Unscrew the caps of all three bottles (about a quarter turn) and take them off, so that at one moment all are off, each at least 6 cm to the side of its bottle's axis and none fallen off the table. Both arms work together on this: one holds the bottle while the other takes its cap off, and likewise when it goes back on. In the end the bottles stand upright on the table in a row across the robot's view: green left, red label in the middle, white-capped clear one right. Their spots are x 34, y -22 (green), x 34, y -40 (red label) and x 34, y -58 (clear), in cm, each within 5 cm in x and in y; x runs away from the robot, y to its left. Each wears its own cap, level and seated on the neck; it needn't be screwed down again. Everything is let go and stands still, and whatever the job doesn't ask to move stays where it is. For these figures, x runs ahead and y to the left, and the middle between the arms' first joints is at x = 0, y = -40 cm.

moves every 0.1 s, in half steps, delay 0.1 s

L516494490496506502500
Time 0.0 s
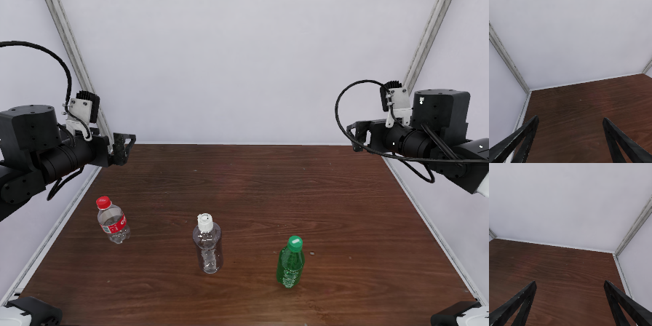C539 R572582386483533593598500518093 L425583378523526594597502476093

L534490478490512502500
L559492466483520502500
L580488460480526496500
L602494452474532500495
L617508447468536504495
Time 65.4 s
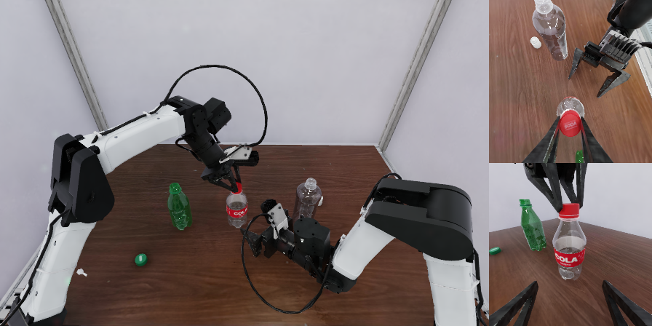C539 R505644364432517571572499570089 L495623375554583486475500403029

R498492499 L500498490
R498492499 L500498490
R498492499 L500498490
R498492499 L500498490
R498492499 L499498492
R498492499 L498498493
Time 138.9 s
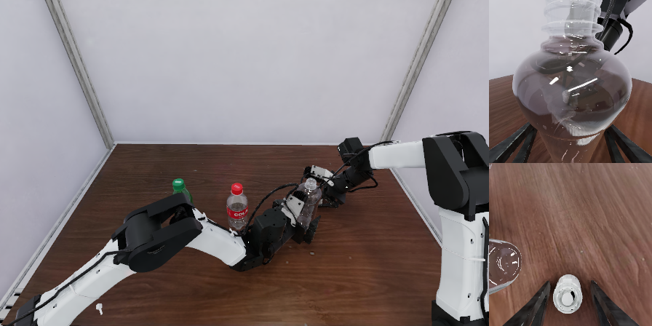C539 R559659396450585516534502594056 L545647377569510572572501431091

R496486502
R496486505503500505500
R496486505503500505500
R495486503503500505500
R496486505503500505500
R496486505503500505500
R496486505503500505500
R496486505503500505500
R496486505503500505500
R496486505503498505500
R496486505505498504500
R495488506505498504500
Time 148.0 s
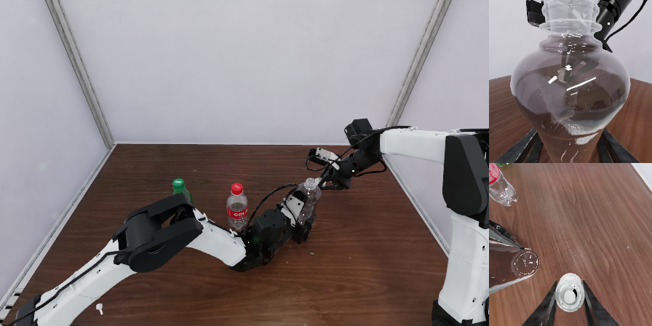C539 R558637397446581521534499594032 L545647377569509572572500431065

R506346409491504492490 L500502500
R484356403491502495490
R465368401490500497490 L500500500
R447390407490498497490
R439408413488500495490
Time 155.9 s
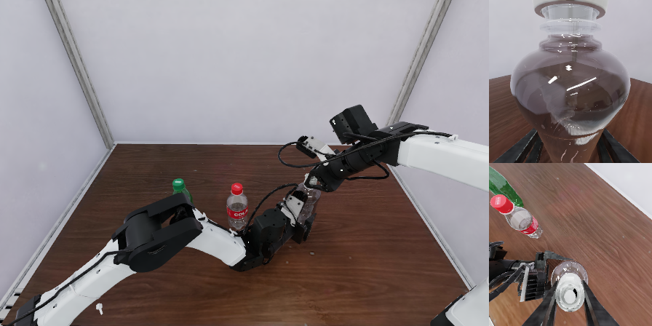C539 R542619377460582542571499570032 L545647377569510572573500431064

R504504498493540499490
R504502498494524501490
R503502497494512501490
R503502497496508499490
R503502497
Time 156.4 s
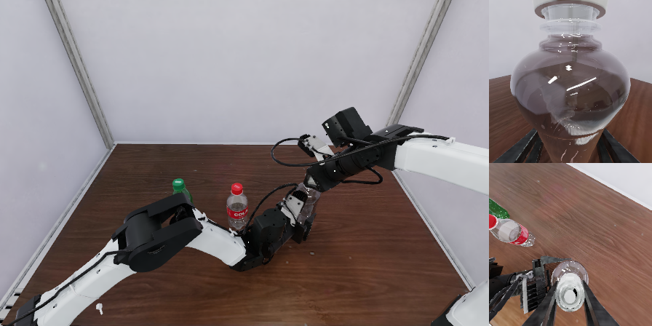C539 R542619377467582546581500558032 L545647378568510572573500431064

R501502496
R501502496
R501502496
R501502496
R501502496
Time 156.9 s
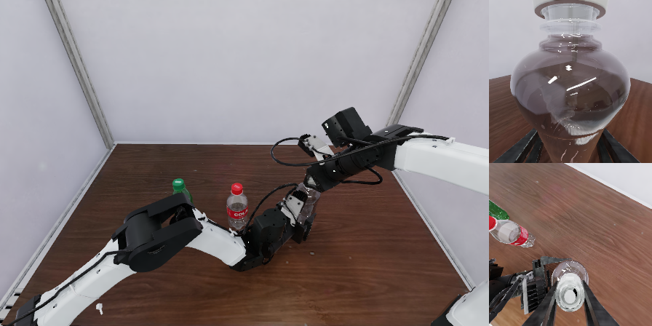C539 R542619377467582546582500557032 L545647378568510572573500431064

R501502496
R501502496
hold
hold
hold
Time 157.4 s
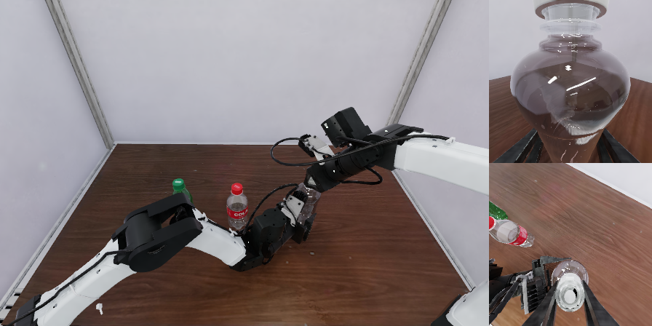C539 R543619377468583546582500557032 L545647377569510572572501431064

hold
R500500500500500500521 L500500500498500499530
R500500500500500500522 L500500500500500500530
R500500500500500500520 L500500500500500500528
R499494504 L500494500
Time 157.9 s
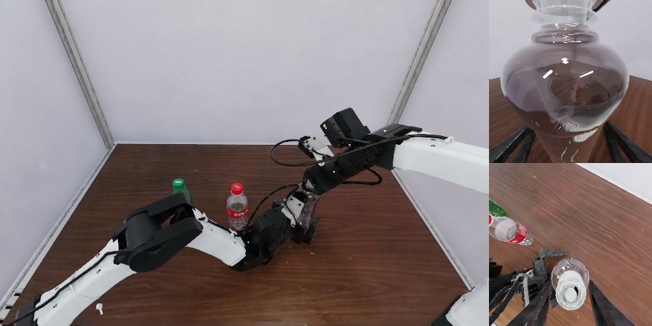C539 R543621375470585544582500557052 L545649377569512571572503430092

R504454498507500504500 L497464487502496491500
R509418489511500506500 L494438476503492487500
R517390480511500506510 L475430464499490486500
R521368471512500507510 L464408452495492481500
R525372466511500506513 L449384445494492479500
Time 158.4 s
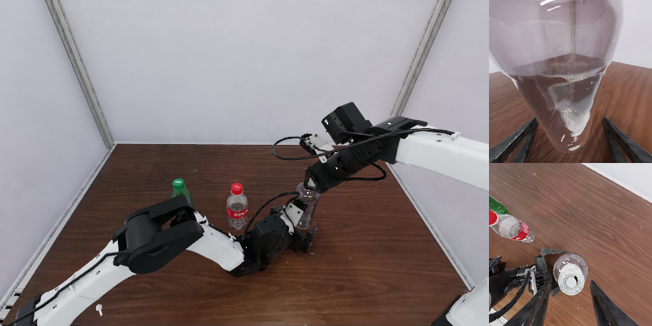C539 R544612374470585544582500557061 L542654372568519571571506430092

R528388463507500504506 L441372446494490482500
R524422468503500503506 L436374449494490482500
R520446475 L437386448496490483500
R511476486500500500500 L445404454494490485500
R504492498498500499500 L448418462494490485500
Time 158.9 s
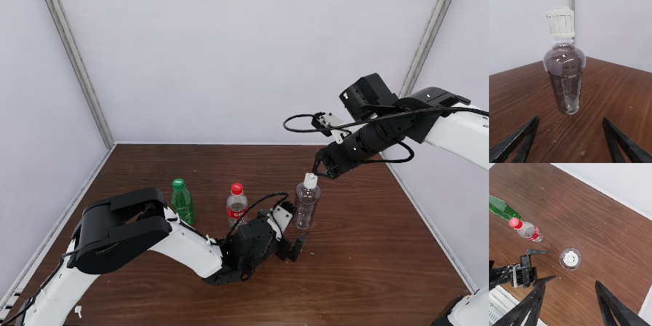C539 R547600369470585544582500557069 L531642360568522570571504429092

R498502512503500503500 L462430477496488486500
R491508521509500505500 L469436487497488485500
R489504522509500505500 L481442497502490486500
R492502519509500505500 L486446501505492491500
R494496516509500505500 L492458509503496490500
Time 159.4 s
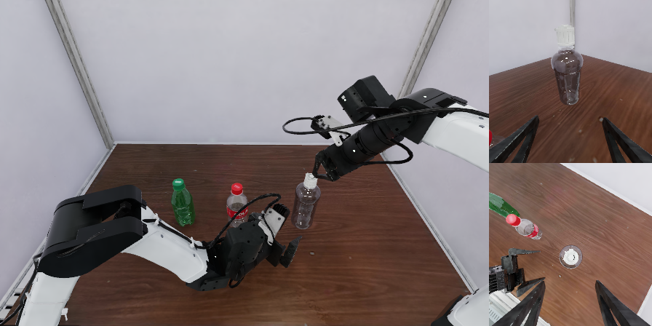C539 R547602369470585543582500557069 L526640356567524570571504430092

R496496515509500505500 L496466517502498488500
R497496513507500504500 L497464516503498487500
R495496512506500505500 L498464512503498487500
R497496510506500505500 L497462513503498487500
R497496510507500504500 L497462513503496487500
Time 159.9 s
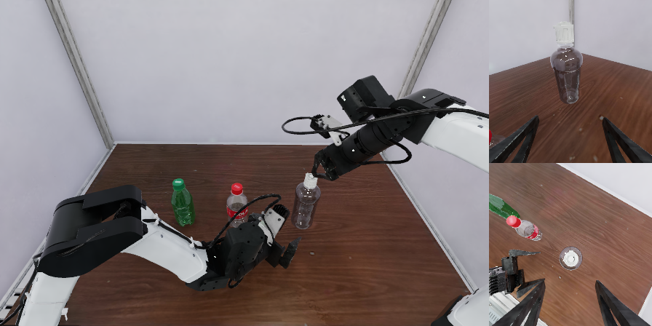C539 R547601370470585544582500557069 L527640355568524569571505429092

R497496510507500504500 L496462515503496487500
R498496512507500504500 L496462515503496487500
R497498510506500505500 L497462513503496487500
R497496510506500505500 L497462513503496487500
R497496510506500505500 L497462513503496487500
R497496510507500504500 L497462513503496487500
R497496510507500504500 L497462513503494487500
R497496510507500504500 L497462513503494487500
R497498510505500504500 L496462515503494487500
R498496509505500504500 L497462513503494487500
R498496509505500504500 L497462513503494487500
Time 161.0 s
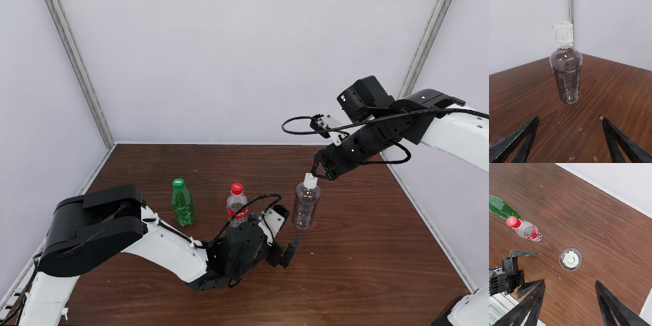C539 R547601370470584544582500557069 L527640355568525569570504429092

R499496507 L496462515503494487500
R499496507 L496462515503494487500
R499498507 L497462513503494487500
R499498507 L497462513503494487500
R499498507 L497462513503494487500
R499496507 L496462515503494487500
R499498507 L497462513503494487500
R501496506 L497462513503496487500
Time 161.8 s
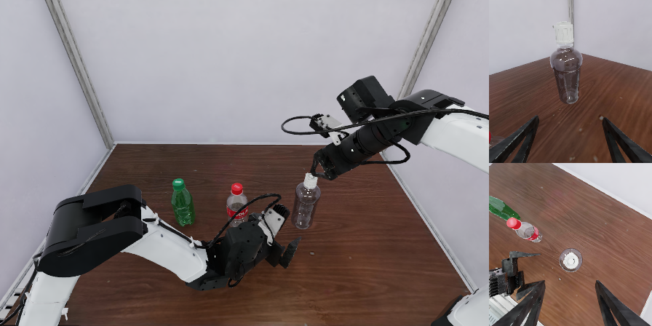C539 R546601371469584545582500557069 L527640355568524569570504429092

done
